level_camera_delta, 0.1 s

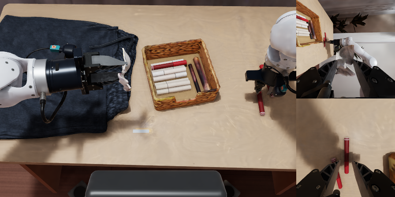R 324 811 468, 0 100 1, -100 0 3, 27. L -60 577 385, 99 8 14, 8 -100 1, 38. Camera 851, -1 88 48, 100 1 0

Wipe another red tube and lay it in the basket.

R499521498500500500497 L500500500500500500462
